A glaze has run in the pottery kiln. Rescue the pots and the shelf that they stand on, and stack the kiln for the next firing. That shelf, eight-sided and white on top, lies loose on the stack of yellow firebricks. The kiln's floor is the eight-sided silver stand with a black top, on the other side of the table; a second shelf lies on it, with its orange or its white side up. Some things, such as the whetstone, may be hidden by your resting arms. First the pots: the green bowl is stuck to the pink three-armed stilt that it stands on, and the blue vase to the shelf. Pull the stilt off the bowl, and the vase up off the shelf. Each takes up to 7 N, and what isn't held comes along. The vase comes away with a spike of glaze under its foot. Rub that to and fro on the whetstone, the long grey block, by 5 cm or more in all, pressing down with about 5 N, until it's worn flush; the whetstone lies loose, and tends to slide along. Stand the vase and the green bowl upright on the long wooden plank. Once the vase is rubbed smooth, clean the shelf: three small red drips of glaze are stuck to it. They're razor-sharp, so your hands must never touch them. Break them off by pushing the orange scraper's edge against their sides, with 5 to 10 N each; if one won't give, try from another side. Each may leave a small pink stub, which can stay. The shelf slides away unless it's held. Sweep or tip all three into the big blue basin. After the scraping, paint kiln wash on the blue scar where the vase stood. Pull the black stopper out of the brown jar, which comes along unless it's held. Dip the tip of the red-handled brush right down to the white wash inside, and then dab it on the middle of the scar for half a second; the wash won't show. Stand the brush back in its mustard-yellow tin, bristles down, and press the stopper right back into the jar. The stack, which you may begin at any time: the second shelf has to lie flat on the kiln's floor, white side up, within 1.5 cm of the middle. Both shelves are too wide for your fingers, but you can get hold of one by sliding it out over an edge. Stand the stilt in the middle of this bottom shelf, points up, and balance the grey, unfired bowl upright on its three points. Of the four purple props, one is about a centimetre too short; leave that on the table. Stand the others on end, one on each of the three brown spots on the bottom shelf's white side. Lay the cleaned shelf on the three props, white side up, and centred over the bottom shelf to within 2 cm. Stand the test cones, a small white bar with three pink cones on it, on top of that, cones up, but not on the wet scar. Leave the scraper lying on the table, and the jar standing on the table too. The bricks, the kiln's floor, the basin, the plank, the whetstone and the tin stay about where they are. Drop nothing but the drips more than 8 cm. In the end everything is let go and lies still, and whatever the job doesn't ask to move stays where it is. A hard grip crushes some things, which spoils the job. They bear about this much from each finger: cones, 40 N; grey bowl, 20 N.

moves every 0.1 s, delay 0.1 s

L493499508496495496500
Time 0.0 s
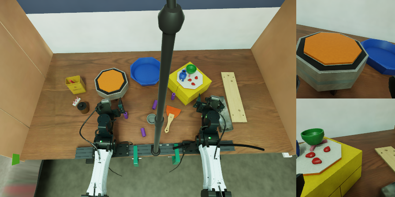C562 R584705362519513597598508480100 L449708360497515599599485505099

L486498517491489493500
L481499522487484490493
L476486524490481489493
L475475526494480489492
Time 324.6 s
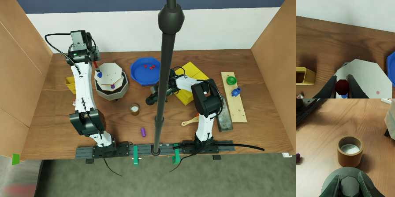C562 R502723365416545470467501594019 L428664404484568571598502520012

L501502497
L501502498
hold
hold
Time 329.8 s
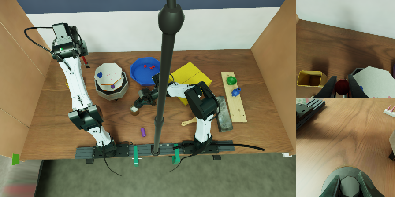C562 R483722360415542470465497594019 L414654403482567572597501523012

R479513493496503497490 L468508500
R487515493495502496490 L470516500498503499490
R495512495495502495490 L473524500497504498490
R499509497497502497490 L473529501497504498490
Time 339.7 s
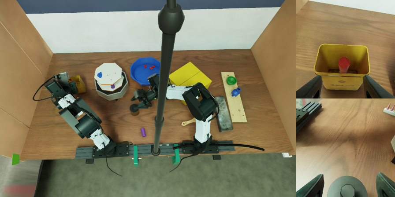C562 R478722358415544471468501595055 L385710390481552583598499522045

L501493499
hold
hold
hold
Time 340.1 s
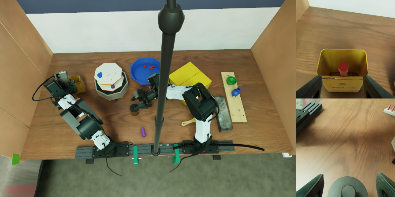C562 R478722358415544470468501595055 L385708390481551584598501521045

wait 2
L495512492498506500500
L489523484497511500500
L489526485497513500500
L490530484497519501500
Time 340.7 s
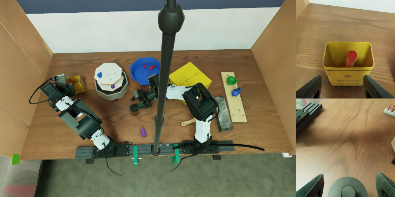C562 R478722358415544470468501595055 L382713384486554583599500517045

L490525483498523503500
L489511491502519505500
L489507493504521508505
L491512490503524507505
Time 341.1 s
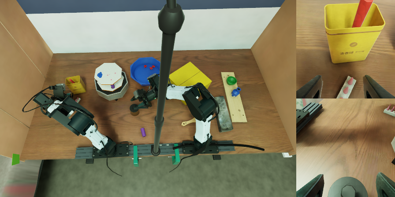C562 R478722358415544470468501595055 L380722377502558581600497500047

L489513491503520506500
L488515493504520508500
L491514495504520508500
L489516494504519508500
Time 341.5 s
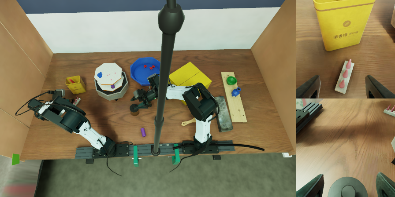C562 R478722358415544470468501595055 L379729371518560578598494483050

L489512498505514508500
L490510502505512508500
L492510503504511506500
L493512503502510504500
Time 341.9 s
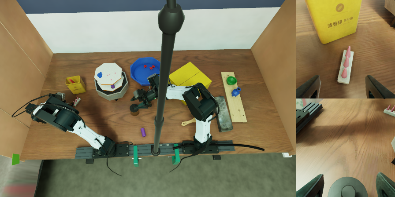C562 R478722358415544470468501595055 L378733368525560576595498470050

L493513502502509504500
L492511502502507504500
L492510502502506503500
L492510502501506502500
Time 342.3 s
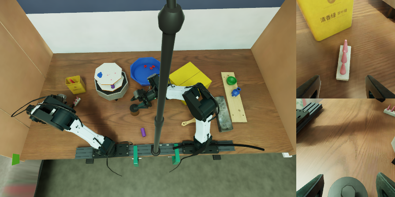C562 R478722358415544470468501595055 L378736367530560574593500463050

L493511502501506501500
L492510503501505502500
L493508503502503502500
L493505503
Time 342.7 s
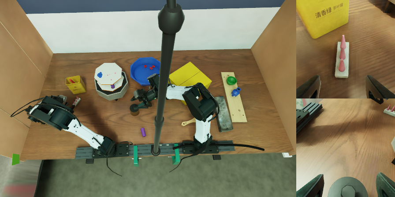C562 R478722358415544470468501595055 L378738367533560573591500459050

L493504503
L494504504
L494504504
L496504503
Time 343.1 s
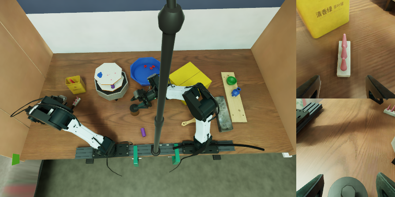C562 R478722358415544470468501595055 L377739367533560573591501458050

L497502502
L498500502
L499499502
hold
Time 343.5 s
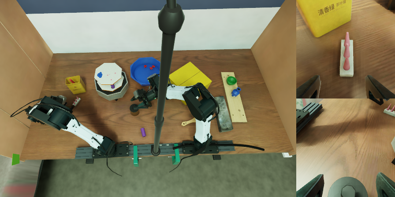C562 R478722358415544470468501595055 L377739368533560573591501458050

hold
hold
L507507508499500499500
L512513514
L516516513498500496500
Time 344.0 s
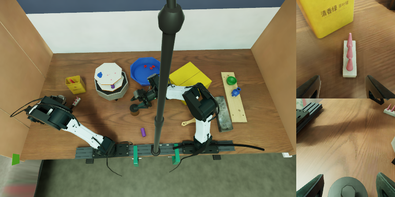C562 R478722358415544470468501595055 L375740370530559575591507458050

L524519512496500492500
L521519510496500493500
L519517508496499494500
L519516506496499494500
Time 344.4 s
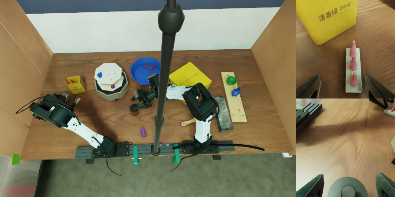C562 R478722358415544471468501595055 L378743375532559574590505457050

L518515504496499494500
L516514504497499495500
L515514504497499495500
L514513501496500495500
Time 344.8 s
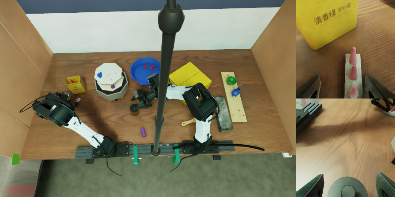C562 R478722358415544471468501595055 L379745377531559575591505458050

L513511500496500495494
L511509500497500496494
L510508501497499497488
L509507501498499498491
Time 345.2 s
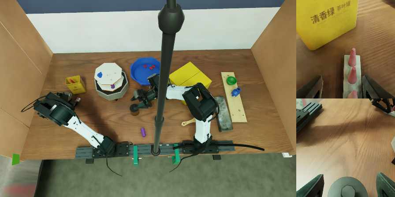C562 R478722358415544471468501595055 L379746378532559574591503458040

L510507500498500497500
L511508498497500497500
L511508498497500497500
L512508498497500497500
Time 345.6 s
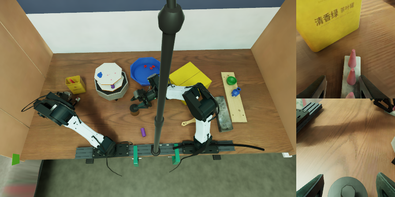C562 R478722358415544471468501595055 L379746378531559575591504459036

L512508498497500497500
L509506498497500497500
L504503498
L501502498
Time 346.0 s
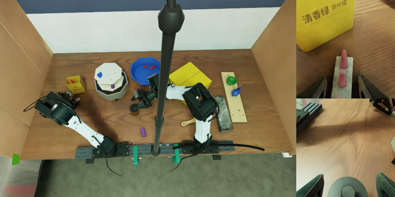C562 R478722358415544471468501595055 L382747378533559574591501459036

L501502498
L501501499
hold
hold
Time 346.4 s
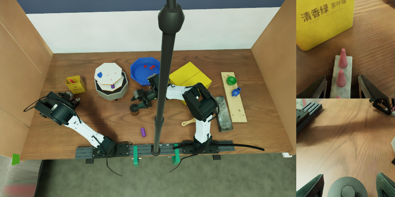C562 R478722358415544471468501595055 L382748378533560573591500459036

hold
hold
L500499500500500501495
L500499500501500501495
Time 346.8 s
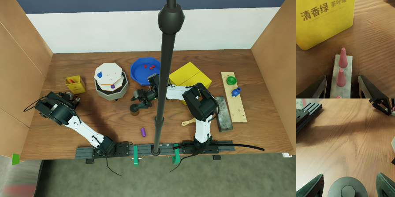C562 R478722358415544471468501595055 L382748378533560573591500459034

L500499500500500500492
L499498501501500501492
L498497501501500501492
L498498501501500501492
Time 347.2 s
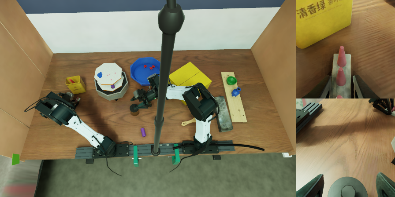C562 R478722358415544471468501595055 L382748378533560573591500459022

L498497501501500501492
L498498501501500501495
L498498501501500501495
L498498501
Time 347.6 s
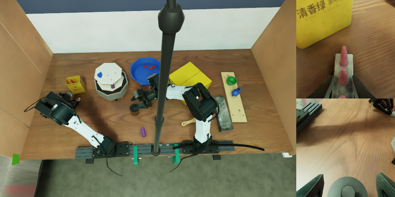C562 R478722358415544471468501595055 L382748378533560573591500459019

L499498501501500501506
L499498501
L500498500
hold
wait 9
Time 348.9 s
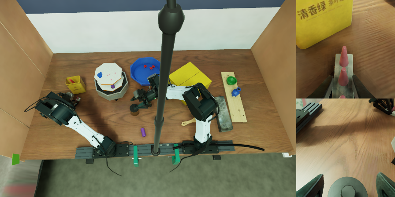C562 R478722358415544471468501595055 L382748378533560573591501459019

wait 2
L497485502501500501500
L494470504502500503500
L493462504502500504500
L490461505503500504500
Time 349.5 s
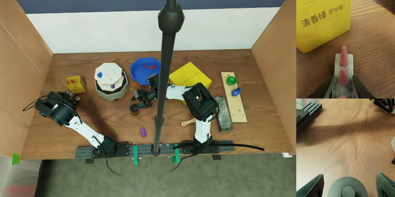C562 R478722358415544471468501595055 L383742378532560573591501459019

L501452508501501504500
L513442510500503504500
L521432513499503505500
L523430516498502506500
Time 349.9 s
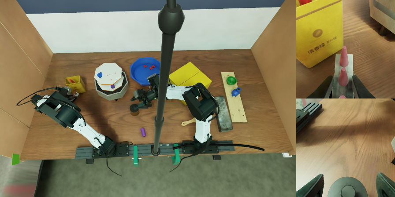C562 R478722358415544471468501595055 L388725379534560572590502457019

L525435515497501505500
L527440515496500504500
L531445518496499504500
L535449521496498504500
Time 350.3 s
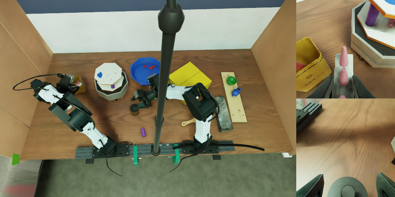C562 R478722358415544471468501595055 L400704384535562570588504453019

L534460521497497503500
L530470520497496501500
L525478520497495500500
L514486516497495500500
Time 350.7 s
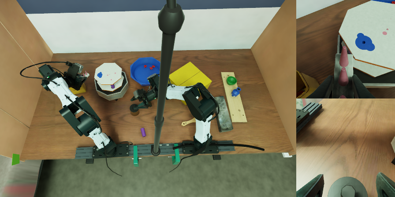C562 R478722358415544471468501595055 L414693390535563569587505451019

L516492517497495500500
L521496520497495501500
L530500522497495500500
L521504513496495499500
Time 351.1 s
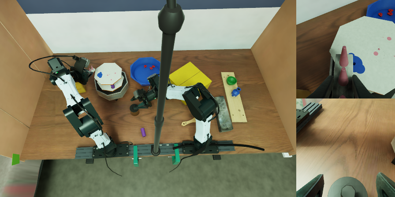C562 R478722358415544471468501595055 L424689397535562570587507451019

L518512513495494497500
L520515519496494497500
L525516523496494497500
L519515517496494497500
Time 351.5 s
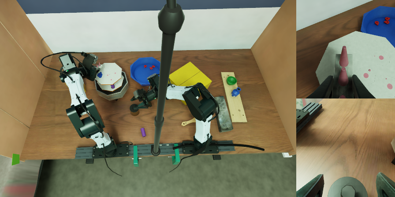C562 R478722358415544471468501595055 L433691402536561571587505451019

L512516515496493498500
L508518513496493498500
L509517513496494498500
L507518512496495498500
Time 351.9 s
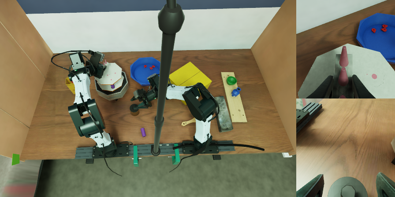C562 R478722358415544471468501595055 L439692407536559572588503453019

L504517511496495499500
L502519510496496500500
L501520510495496500500
L501520510495496500500
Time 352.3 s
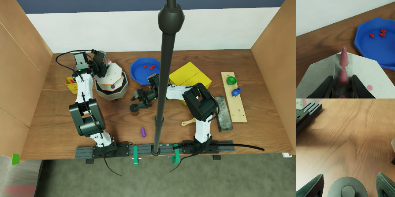C562 R478722358415544471468501595056 L442692409536557574589503454019

L501521510495496500500
L501522510495496500500
L499522508495496500500
L496521506494496500500
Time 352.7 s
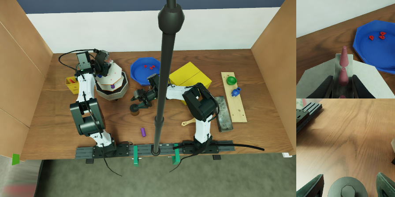C562 R478722358415544471468501595056 L445693411537556574589502454019

L494520505495496501500
L494518505495497501500
L494518505495497501500
L495518505495497501500
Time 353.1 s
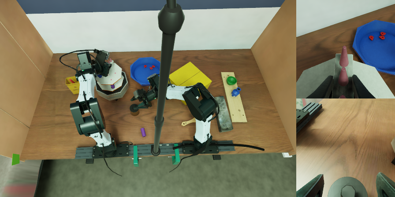C562 R478722358415544471468501595056 L444694411536557574589501455019

L495514504496497501500
L497507503
L499502501
hold
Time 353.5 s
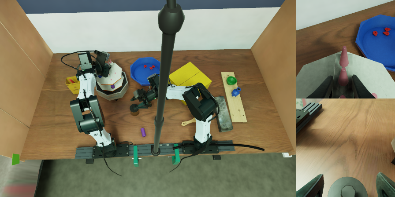C562 R478722358415544471468501595056 L443698412534560573591501458019

hold
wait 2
L500504501
L500508501
L500511500
